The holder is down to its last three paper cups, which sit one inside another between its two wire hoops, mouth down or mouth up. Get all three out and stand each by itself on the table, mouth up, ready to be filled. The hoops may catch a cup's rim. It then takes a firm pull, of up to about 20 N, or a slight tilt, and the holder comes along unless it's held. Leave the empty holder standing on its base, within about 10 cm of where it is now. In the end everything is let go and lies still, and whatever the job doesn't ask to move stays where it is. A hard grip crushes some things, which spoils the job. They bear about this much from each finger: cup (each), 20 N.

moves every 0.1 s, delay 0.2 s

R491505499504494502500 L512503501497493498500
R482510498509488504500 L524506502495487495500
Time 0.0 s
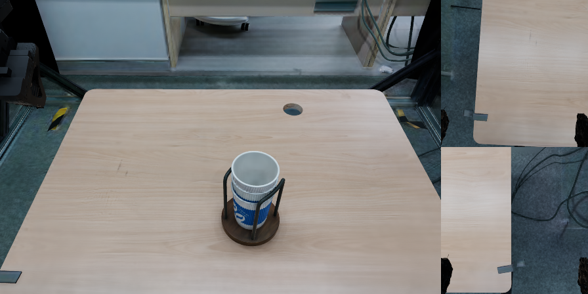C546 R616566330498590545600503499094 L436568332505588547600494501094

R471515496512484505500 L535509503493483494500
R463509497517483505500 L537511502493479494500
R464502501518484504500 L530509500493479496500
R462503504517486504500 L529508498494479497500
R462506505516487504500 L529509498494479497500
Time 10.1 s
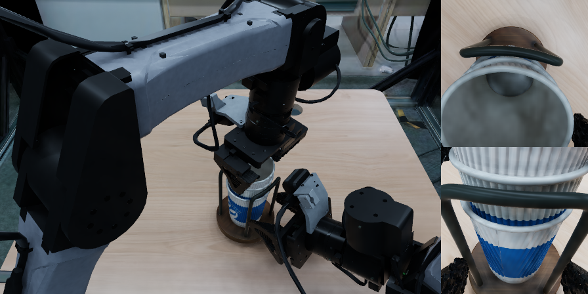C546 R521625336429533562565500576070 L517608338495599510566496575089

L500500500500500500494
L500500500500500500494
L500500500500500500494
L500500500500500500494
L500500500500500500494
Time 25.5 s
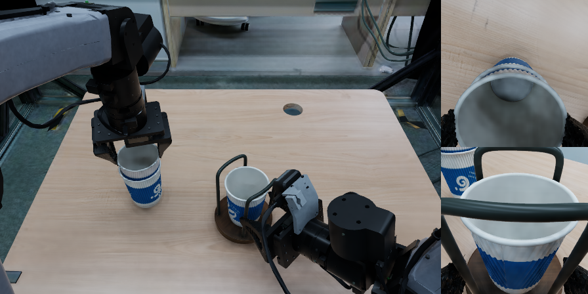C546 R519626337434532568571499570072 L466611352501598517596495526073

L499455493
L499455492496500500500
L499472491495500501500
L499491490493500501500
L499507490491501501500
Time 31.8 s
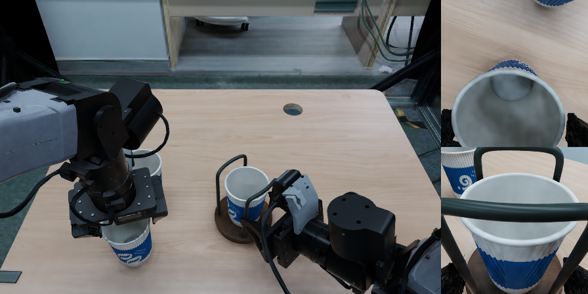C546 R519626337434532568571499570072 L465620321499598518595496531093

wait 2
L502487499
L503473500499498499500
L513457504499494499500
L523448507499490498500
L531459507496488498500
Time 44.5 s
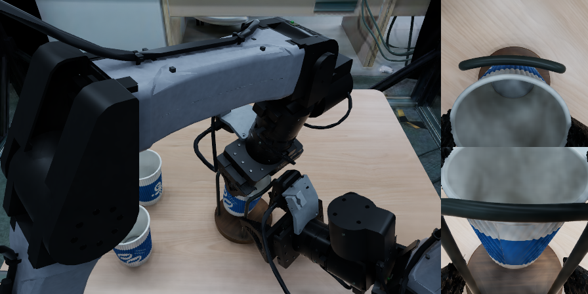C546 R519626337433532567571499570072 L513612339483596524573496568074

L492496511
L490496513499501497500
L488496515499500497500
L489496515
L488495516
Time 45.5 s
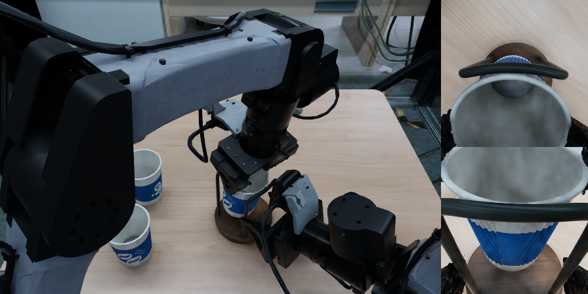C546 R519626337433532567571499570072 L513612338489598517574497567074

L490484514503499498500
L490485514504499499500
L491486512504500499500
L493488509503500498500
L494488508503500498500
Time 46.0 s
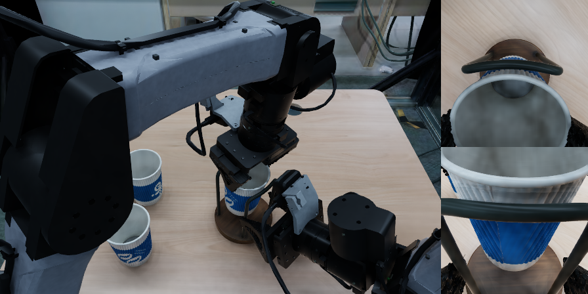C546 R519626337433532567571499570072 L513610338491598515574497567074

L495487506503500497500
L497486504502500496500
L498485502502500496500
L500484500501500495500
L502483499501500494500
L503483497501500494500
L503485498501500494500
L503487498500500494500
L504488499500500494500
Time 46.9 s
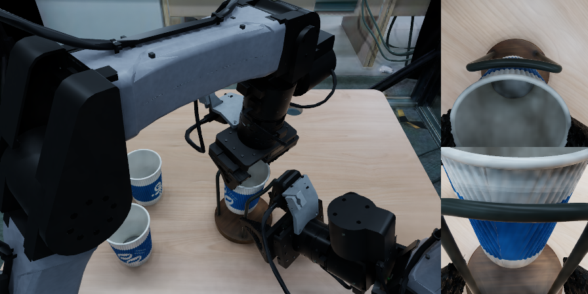C546 R519626337433532567571499571072 L513608338491598515574496567074

L504489499500500494500
L504489499500500494500
L504490499500500494500
L503491499500500495500
L503493500501500496500
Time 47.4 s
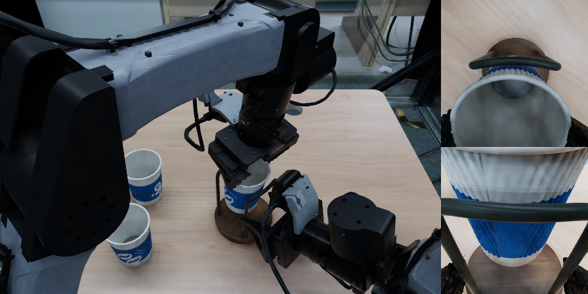C546 R519626337433532567571499571072 L513607338493599515574495567074

L502497501
hold
L501502501
L501502501
L501502502
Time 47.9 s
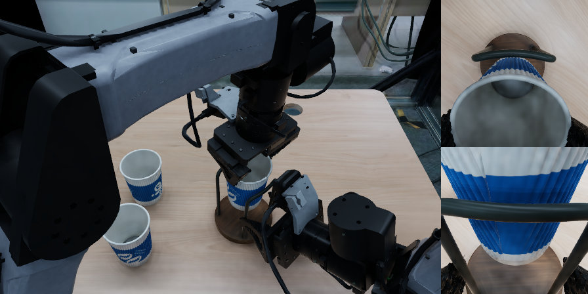C546 R519626337433532567571499571072 L514605337496599515573492568074

L501502502
L501502501
L501502501
L501502502
L501502501
L500502501
L500502500
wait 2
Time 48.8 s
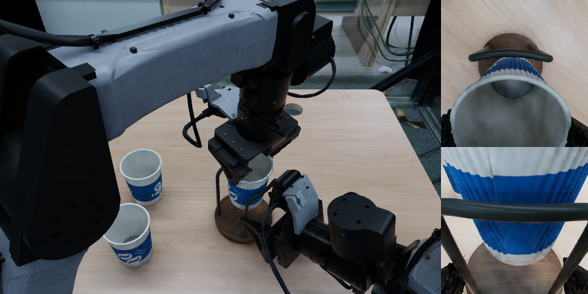C546 R519626337433532567571499571072 L514605338497599516573491567074

hold
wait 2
L497488498502500497500
L494476496504500493500
L491464493506501490500
L491457493507501488500
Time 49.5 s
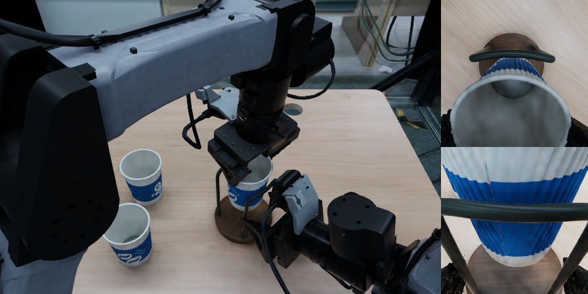C546 R519626337433532567571499571072 L513604337497599517573491567074

L493457494506501488500
L495462494505501489500
L498478495502502493500
L501488497500502496500
L503495498
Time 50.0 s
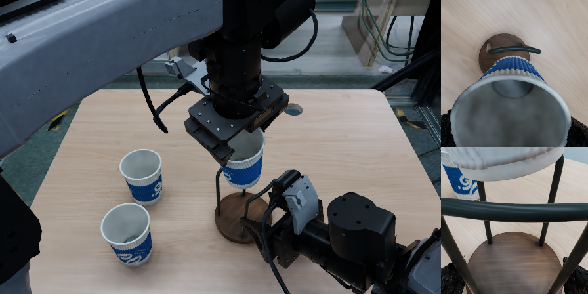C546 R519626337433532567571499571072 L509587335511596527570474566074

L503497499
L502497499
L502497499
L502498499
hold
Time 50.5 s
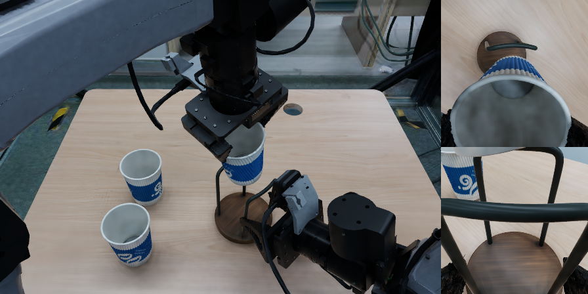C546 R519626337433532567571499571072 L510586335513596526571472565074

hold
L499503499
L499503500
L500503501
L500503501
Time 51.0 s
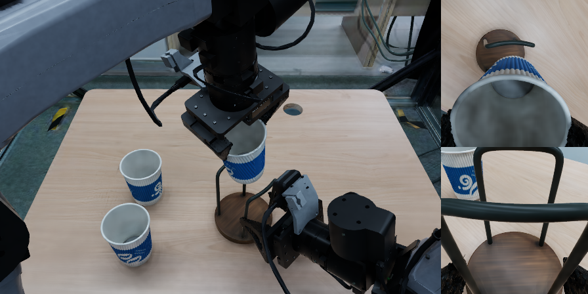C546 R519626337433532567571499571072 L510585335513596526571472565074

L501503501
L501502501
L500502501
hold
hold
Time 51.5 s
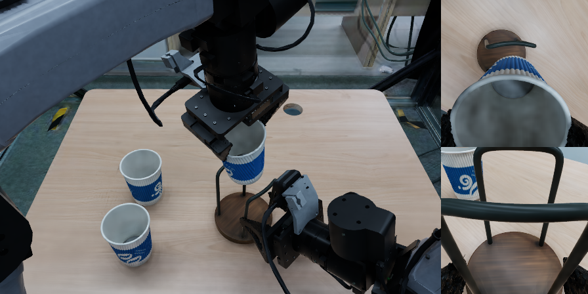C546 R519626337433532567571499571072 L510586335513596525571473565074

hold
R500500500500500500523 L497494494500504500500
R500500500500500500523 L494489489500508501500
R500498501501500500518 L490488483500515503500
R495486504505500504500 L487486478501520503500
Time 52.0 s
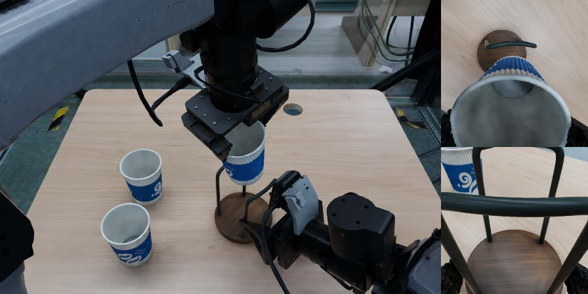C546 R520630336435537566571499570093 L509586334513596524573474564074

R495482504506500505500 L485486475502524503500
R495482503505500505500 L483487472502526503500
R500482499504500504500 L483494471501527504500
R503482496503500503500 L484499472500528504500
R509482491502500502500 L486504474500529504500
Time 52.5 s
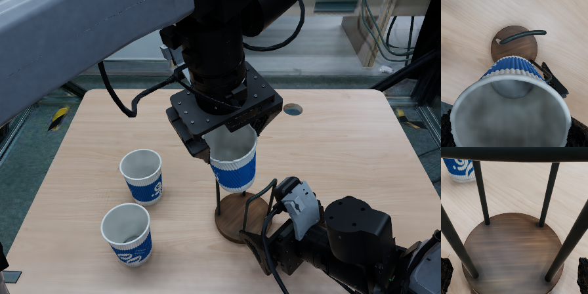C546 R521631336436539566571499570093 L504583328514596522587477543074

R511480488501500501500 L487505475500529504500
R512481486500500500500 L488507476501529504500
R511484486499500500500 L490509478501529503500
R510488488499501500500 L491513481501529503500
R508491491499501499500 L494515483502529502500
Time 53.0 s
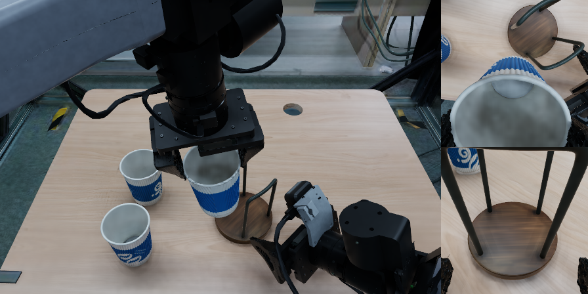C546 R526629330436543564571499571093 L498587319513598515598486513074

R505491496 L496518486503529501500
R502489500 L499520488504529500500
R501488502503501502500 L502523491504530499500
R500487502504501503500 L504526493504530498500
R499485503504501504500 L505530495504530498500
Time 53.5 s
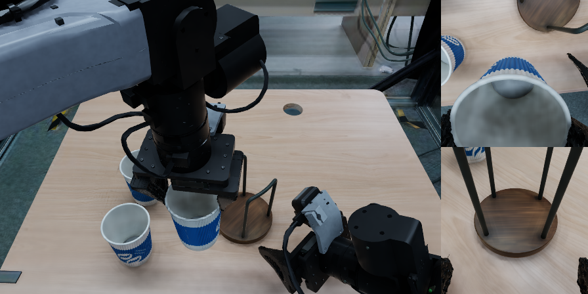C546 R528630327438548562570499571093 L492597312509599507598493480074

R499484503504501504500 L506533496504530498500
R498485504504501504500 L508531499505527497500
R498488503504501503500 L509528500505523496500
R499493503503501502500 L510522502506519496500
R499495502502501502500 L510513503506514495500
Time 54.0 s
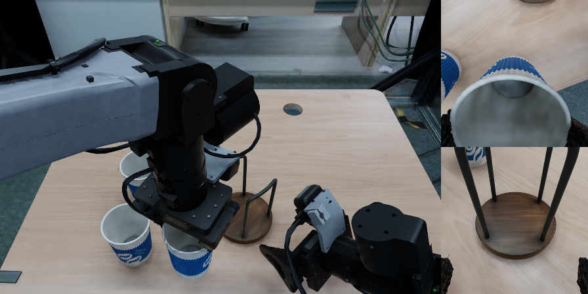C546 R528628327437546563570499571093 L489611310506600501587496451074

R499495502 L510511503505511495500
R500497501 L508510503505508496500
L506512501504506497500
L506511500503505497500
L506510500503505497500
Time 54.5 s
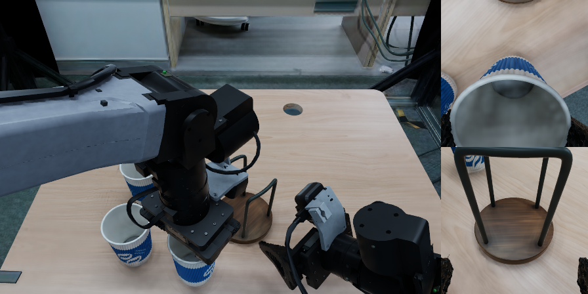C546 R528626328437544564571499571093 L490616310507600502580495441074

L506510501503504497500
L505511500503503498500
L505511500503502498500
L505508500503502498500
L505506500502502498500
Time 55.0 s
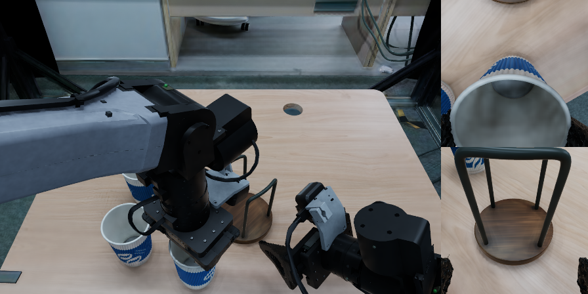C546 R528626328437544564571499570093 L490619310508600503579495438074

L505504500502501498500
L504504499
L504504499
L504504499
L503503499
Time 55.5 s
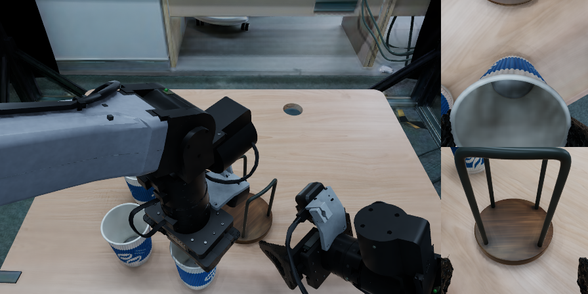C546 R528626328437544564571499570093 L490620310509600504578495438074

L503501500
L502500500
L502500500
L502500501
L502500501
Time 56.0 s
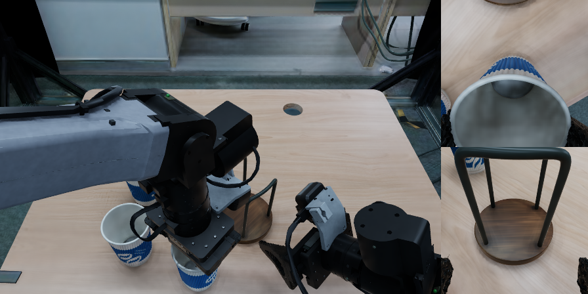C546 R528626328437544564571499570093 L490621310509599504578495437074

hold
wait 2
L502500501501500499520
L501500501501500499520
L500499500500500500512
L497497499
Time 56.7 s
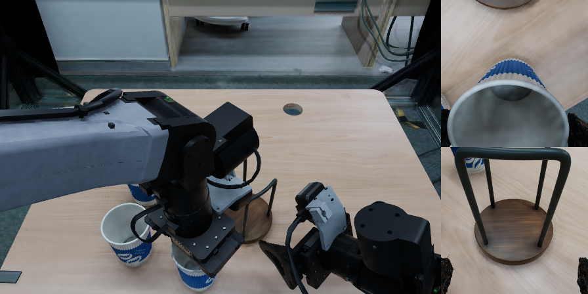C546 R528626328437544564571499570093 L492622310511599506577495437093

L497497498
L497497498
L497486499
L498474499
L498463499
L497459498
